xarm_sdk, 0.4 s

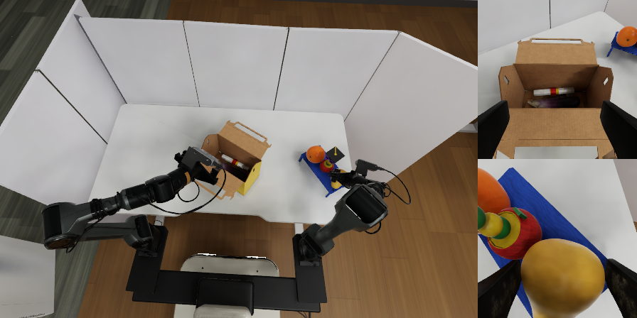R 281 -454 101, 56 13 -82, -16 -95 -26, 81. L 224 82 305, 69 -43 -58, -53 -85 0, 89. Camera -153 -38 1067, 46 2 -89, 5 -100 1
right.set_servo_cartesian([280.6, -454.1, 101.5, -162.4, -31.2, -18.7])
right.set_gripper_position(694)
left.set_servo_cartesian([224.0, 81.9, 305.3, 179.8, -54.8, -31.8])
left.set_gripper_position(754)

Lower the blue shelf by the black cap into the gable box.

right.set_servo_cartesian([264.0, -447.6, 165.1, -163.0, -32.5, -16.7])
left.set_servo_cartesian([224.0, 81.7, 305.5, 179.7, -54.7, -31.8])
left.set_gripper_position(761)
